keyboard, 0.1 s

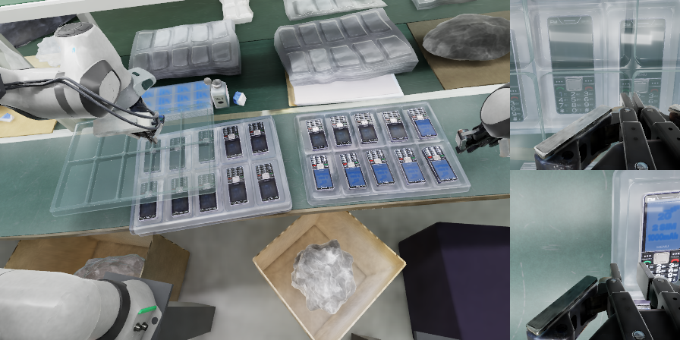R 527 639 383, -1 100 9, -100 0 -5, 24. L -361 606 442, 0 100 -4, -99 -1 -12, 5. Camera 705, -8 88 47, 100 9 0

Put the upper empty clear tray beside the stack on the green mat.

L> a15 s1 x5
